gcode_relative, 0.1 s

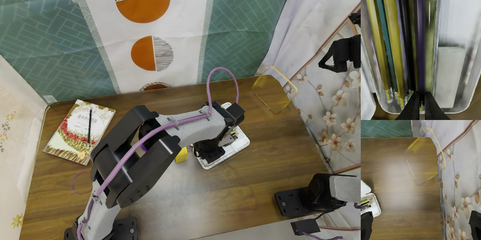R 283 -360 323, 48 -2 -88, -2 -100 1, 90. L 195 -28 23, -3 4 -100, -93 -37 2, 5. Camera 3 86 665, 47 -7 -88, -16 -99 0

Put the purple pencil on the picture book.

T2 G91 G1 X0.7 Y-1.3 Z10.4 A0.0 B0.0 C0.0 S0.0
